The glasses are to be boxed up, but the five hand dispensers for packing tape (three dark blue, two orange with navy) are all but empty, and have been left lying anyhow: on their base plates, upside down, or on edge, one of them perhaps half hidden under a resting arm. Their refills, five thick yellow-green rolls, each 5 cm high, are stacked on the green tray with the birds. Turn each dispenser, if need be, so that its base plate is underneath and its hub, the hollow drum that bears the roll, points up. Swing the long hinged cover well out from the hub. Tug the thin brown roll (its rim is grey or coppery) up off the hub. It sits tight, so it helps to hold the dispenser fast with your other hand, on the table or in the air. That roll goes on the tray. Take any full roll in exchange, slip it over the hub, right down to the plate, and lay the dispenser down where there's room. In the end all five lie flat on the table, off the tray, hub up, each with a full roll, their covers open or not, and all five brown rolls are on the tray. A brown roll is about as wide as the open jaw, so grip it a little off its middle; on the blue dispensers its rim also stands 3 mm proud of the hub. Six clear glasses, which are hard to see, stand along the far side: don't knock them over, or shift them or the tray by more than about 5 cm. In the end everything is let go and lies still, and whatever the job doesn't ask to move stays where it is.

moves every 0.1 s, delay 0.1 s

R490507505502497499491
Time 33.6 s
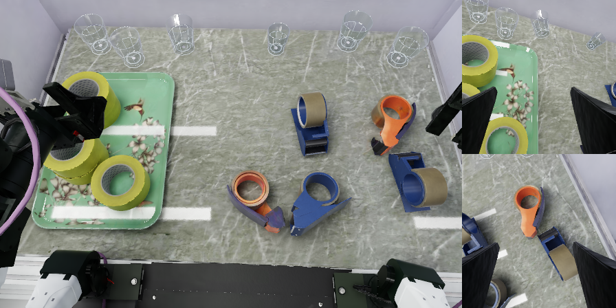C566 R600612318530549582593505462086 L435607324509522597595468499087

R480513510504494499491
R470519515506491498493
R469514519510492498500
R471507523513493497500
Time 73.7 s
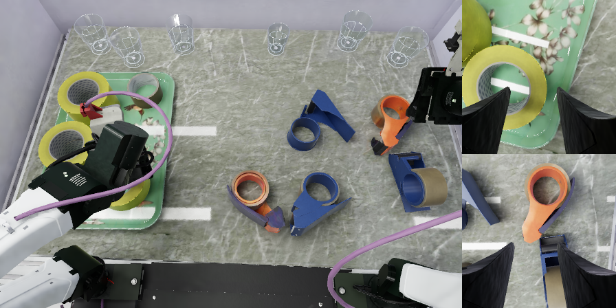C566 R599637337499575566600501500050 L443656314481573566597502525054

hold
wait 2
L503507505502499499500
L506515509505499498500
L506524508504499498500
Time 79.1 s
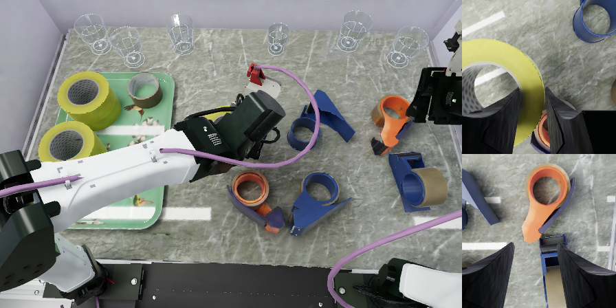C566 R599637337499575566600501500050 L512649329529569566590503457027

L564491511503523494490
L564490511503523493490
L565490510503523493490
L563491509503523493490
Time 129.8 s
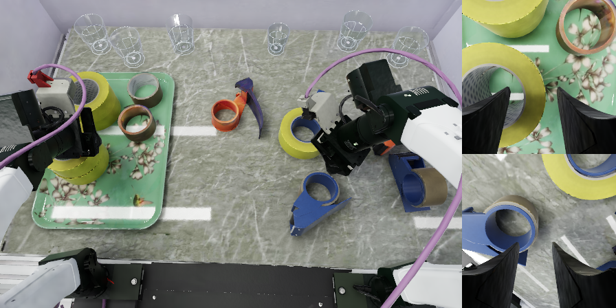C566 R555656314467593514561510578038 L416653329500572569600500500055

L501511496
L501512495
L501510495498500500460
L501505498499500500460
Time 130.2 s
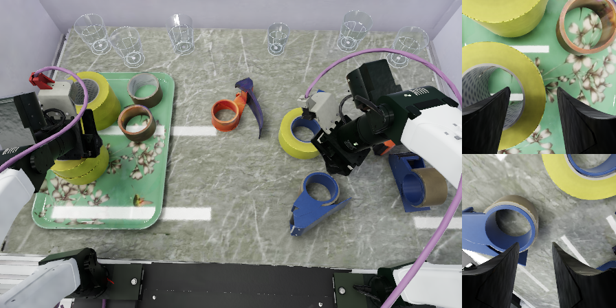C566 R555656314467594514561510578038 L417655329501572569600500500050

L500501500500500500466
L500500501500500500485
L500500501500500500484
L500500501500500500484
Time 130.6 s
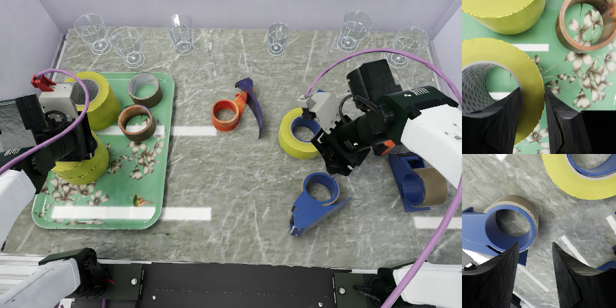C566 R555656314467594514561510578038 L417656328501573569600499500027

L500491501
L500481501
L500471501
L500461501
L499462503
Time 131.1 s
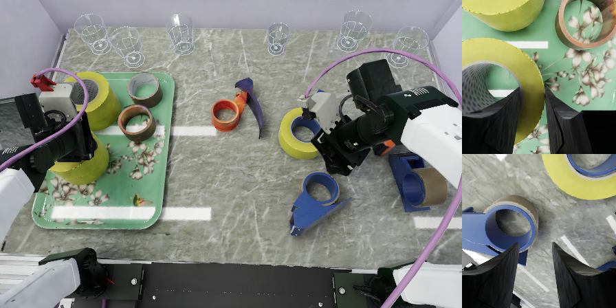C566 R555656314467594514561510578038 L417655327501575566600499499027

L498465507505500502490
L497471509507500502490
L497474508507500502490
L497473511508500502490
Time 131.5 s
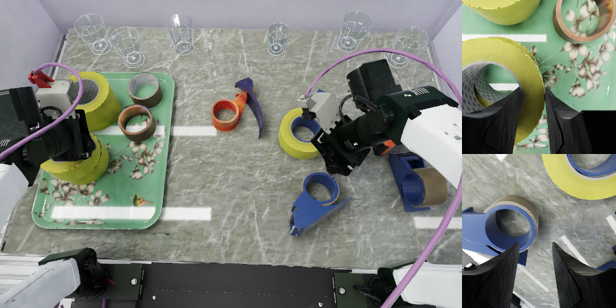C566 R555656314467594514561510578038 L418653325502577563600498499027

L496472512509499503490
L505467515509501503490
L515467516508502502490
L528477517505503501490
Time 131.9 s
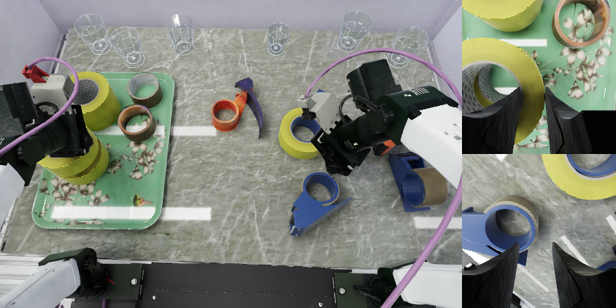C566 R555656314467594514561510578038 L418647328502574567600499499027

L538491516502503500490
L541501514501501500490
L539504515500500500490
L537503519502498500490
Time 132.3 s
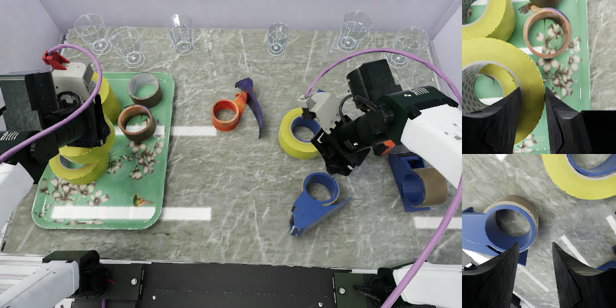C566 R555656314468594514561509578038 L431643331509572569599498490027

L535499524504498500490
L536496527505498500490
L537495528506498500490
L538495528507498500490
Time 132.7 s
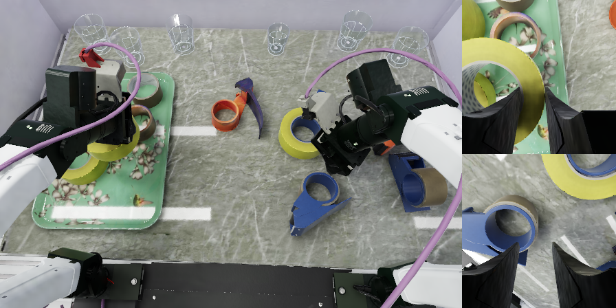C566 R555656314468594514561509578038 L444645333512573567599497485027

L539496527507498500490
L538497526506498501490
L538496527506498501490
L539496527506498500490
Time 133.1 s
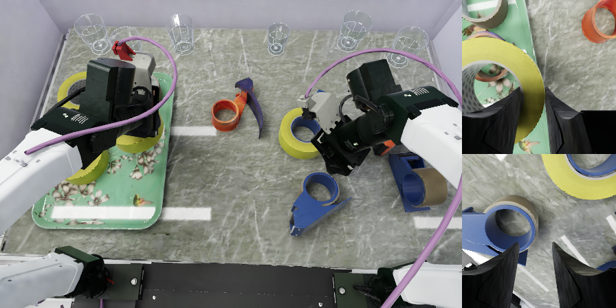C566 R555656314468594514561509578038 L458644339516571569598497481020

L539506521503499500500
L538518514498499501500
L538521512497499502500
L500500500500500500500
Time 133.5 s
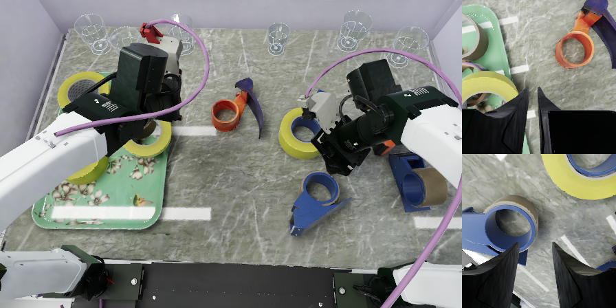C566 R555656314468594514561509578038 L472640346520565574597496477010

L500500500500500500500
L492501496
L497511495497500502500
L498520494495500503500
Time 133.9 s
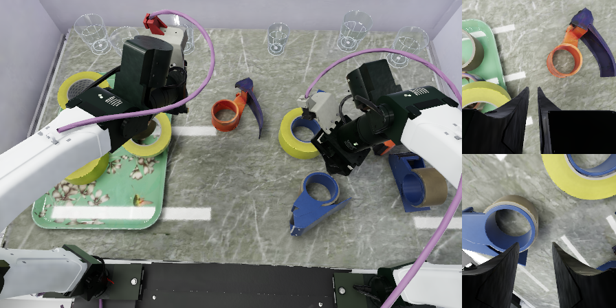C566 R555656314468594514561509578038 L474635348522561576597494476010

L499520493495500503500
L500520493495500504540
L500520493494500504540
L498520493494500503534
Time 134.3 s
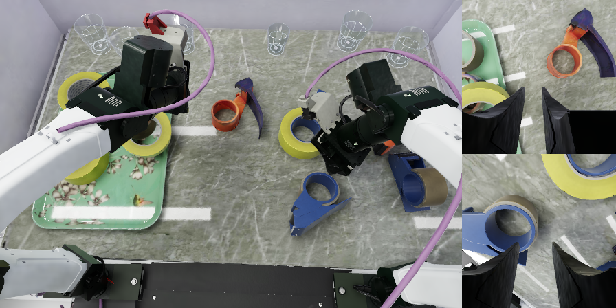C566 R555656314468594514561509578038 L474635348522561576597494476034

L498519494495500503507
L497517494495500503500
L497514494496500503500
L497510495497500502500
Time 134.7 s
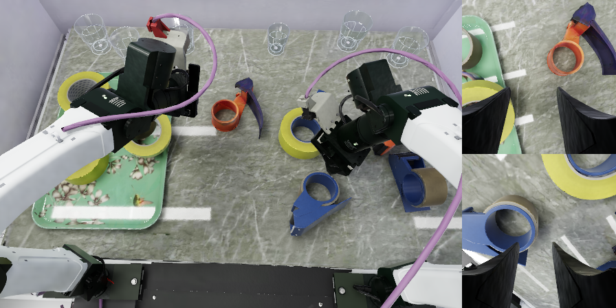C566 R555656314468594514561509578038 L474638348522563575597495476054

L497506496
L496493495500499503500
L494481494503498506500
L488489487505497509500
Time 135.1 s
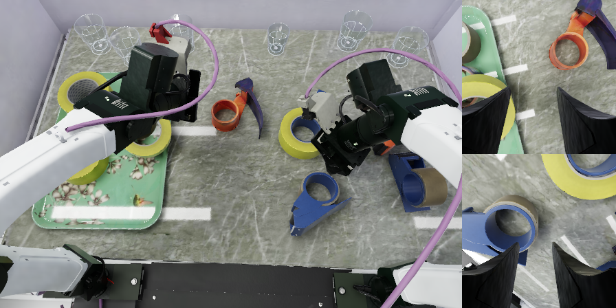C566 R555656314468594514561509578038 L473641346520566572597497476054

L483495481509497512500
L478502478511496513500
L476508479512495513500
L482502490512495509500
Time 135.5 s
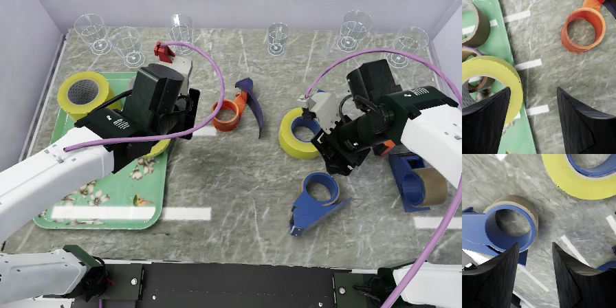C566 R555656314468594514561509578038 L469646337511567573597510476054

L485498497512495507500
L488494501512496505500
L491493501512497504500
L492493501511497503500
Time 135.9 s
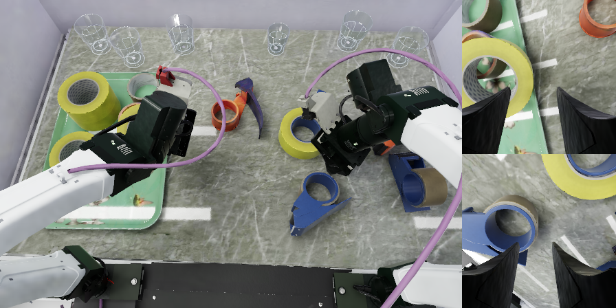C566 R555656314468594514561509578038 L464651333503564577595521479054

L495491503510497502500
L496490505509497501500
L496491506509497500500
L496493506508498500500
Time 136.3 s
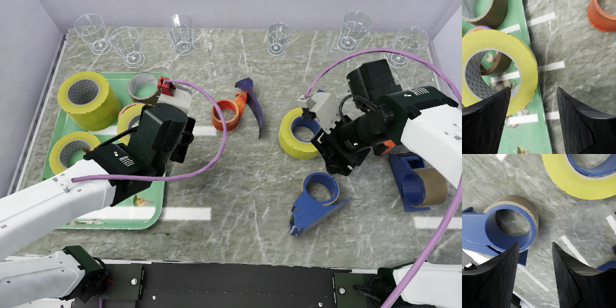C566 R555656314468594514561509578038 L463653332500561579595526480054

L496495506507498500500
L497493506507498500500
L499491507507498499500
L499490506506498499500
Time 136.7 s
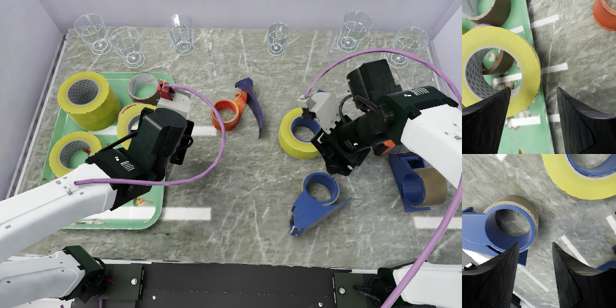C566 R555656314468594514561509578038 L461655332498560580594528481054

L500490506505499499500
L500490506505499499500
L500490505505499499500
L500491505505499499500
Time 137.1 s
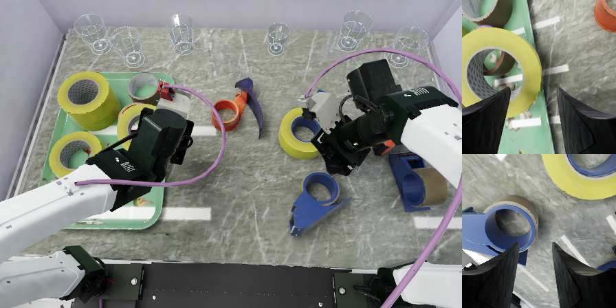C566 R555656314468594514561509578038 L461655332498559581594528482054

L500492504504499499500
L500493503503499499500
L500494502
L500496501
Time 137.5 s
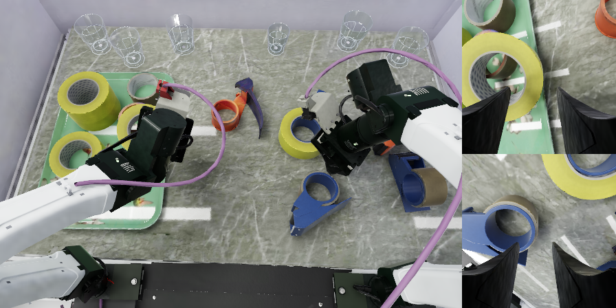C566 R555656314468594514561509578038 L461653333497556583594529484054

L501497500
hold
hold
hold
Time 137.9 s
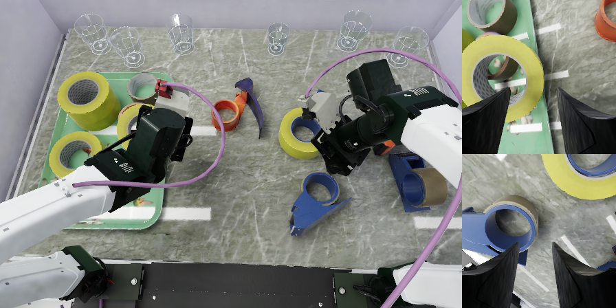C566 R555656314468594514561509578038 L461652333498555583595528484054

hold
L502501511505501496500
L504502522510502493500
L501511523510502494500
L498522519506502496500
L496529511501501499500
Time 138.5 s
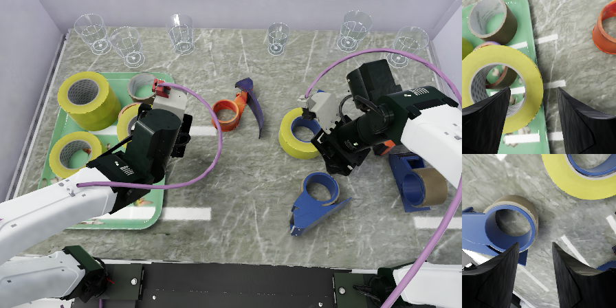C566 R555656314468594514561509578038 L461653337500549587596525486054

L495530506498501500500
L497520504
L498513503
L500507502
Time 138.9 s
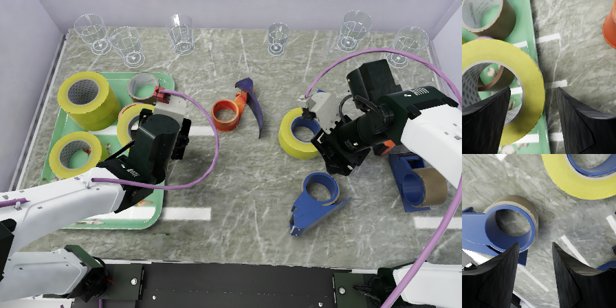C566 R555656314468594514561509578038 L460660338499549587596526487054

L501507501
L500508500498502500500
L500509500497502500500
L499509500497501500460
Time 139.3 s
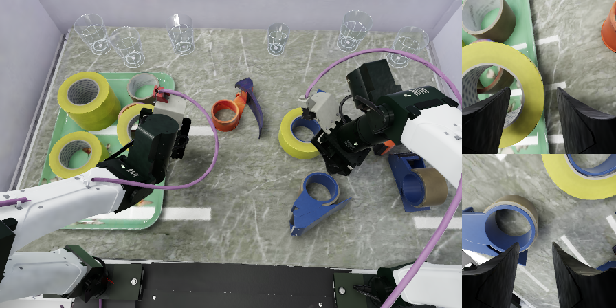C566 R555656314468594514561509578038 L460660339500549587596525486054

L499507499498501500460
L500504499499501500466
L501502499499501500484
L500502499499500500484
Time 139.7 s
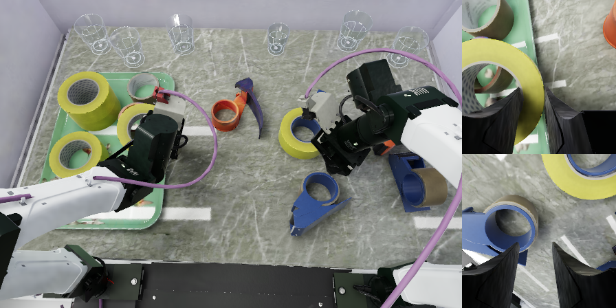C566 R555656314468594514561509578038 L460662339500550587596525486027

L500501499499500500484
L500492499
L500482499
L500472499
L500462500
L500463504
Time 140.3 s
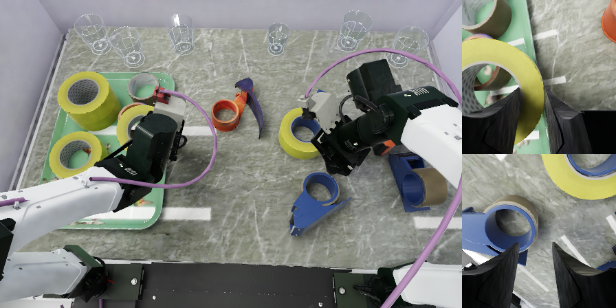C566 R555656314468594514561509578038 L459661337501554584595526482027

L501463509505498498490
L502465512508497497490
L503465515510497497490
L504463516511497496490
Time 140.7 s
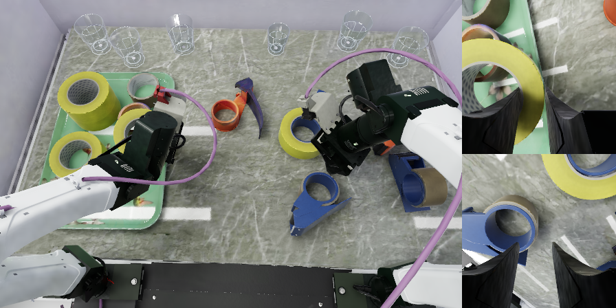C566 R555656314468594514561509578038 L458661334501559581594527480027

L504463516511497496490
L513459519510498494490
L520459520507499494490
L529471520502500494490
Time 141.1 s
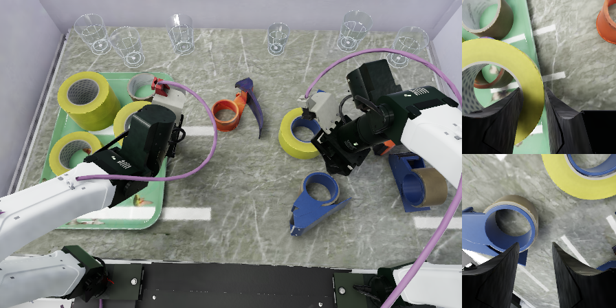C566 R555656314468594514561509578038 L461654338503554584595524481027

L536486517497502495490
L541502515493503495490
L544512512491504496490
L545512511490505495490
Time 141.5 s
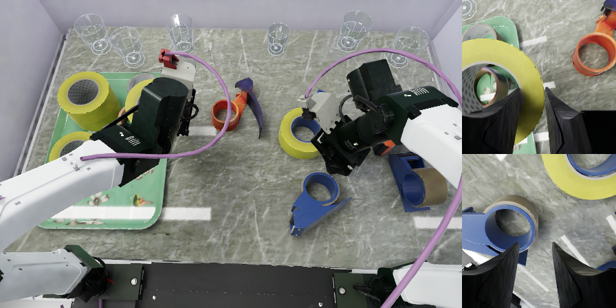C566 R555656314468594514561509578038 L471645345507553585597518482027

L546507512491505494490
L548504514492506493490
L549504514493506492490
L548507512492506493490
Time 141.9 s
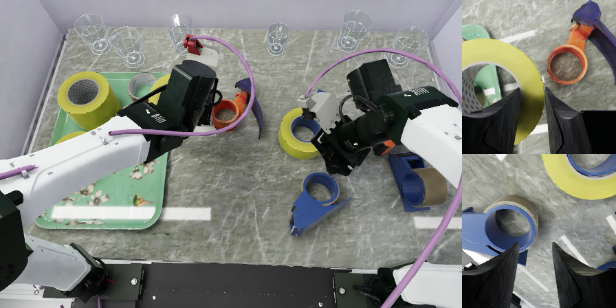C566 R555656314468594514561509578038 L483644350512557581597511477027

L545509509492506494490
L537509505493505495490
L531509503494504496490
L527509502494504496490
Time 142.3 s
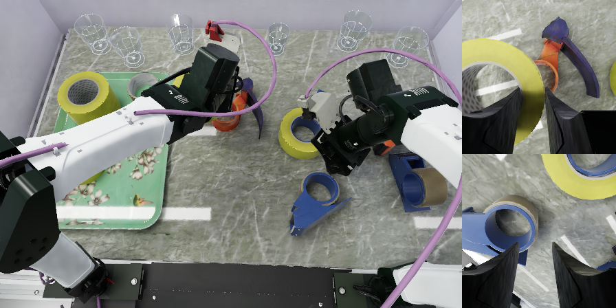C566 R555656314468594514561509578038 L494644354519560577596504473027

L525509503495504497490
L524509502495504497490
L521509500496504498490
L520511499496503498490
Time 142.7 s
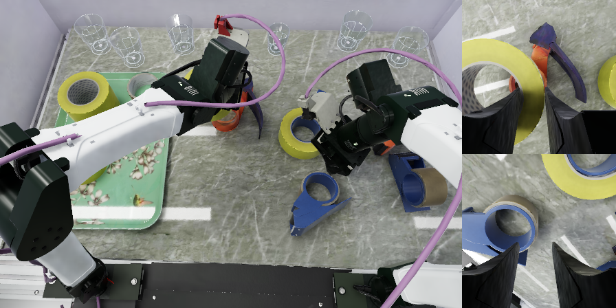C566 R555656314468594514561509578038 L499644356522562575596501472027

L518512498497503498490
L518513498497503498490
L518514498497503498490
L517511499498503498490
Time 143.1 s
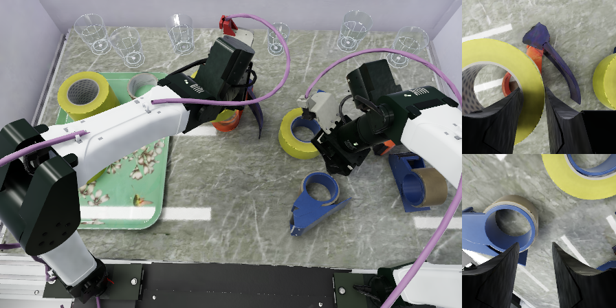C566 R555656314468594514561509578038 L502645356523563574596499471027

L515509499498503498490
L513507499499503498490
L512506499499502498490
L511506499
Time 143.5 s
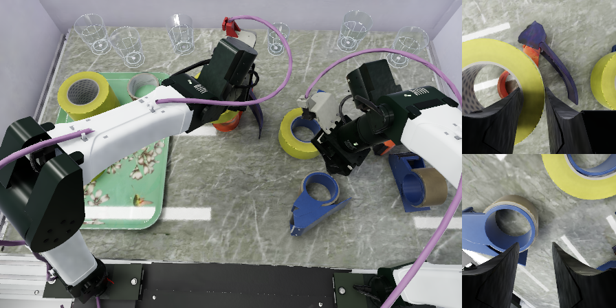C566 R555656314468594514561509578038 L503646356524564573596499470027

L511506499
L510505499
L508503499
L504500501
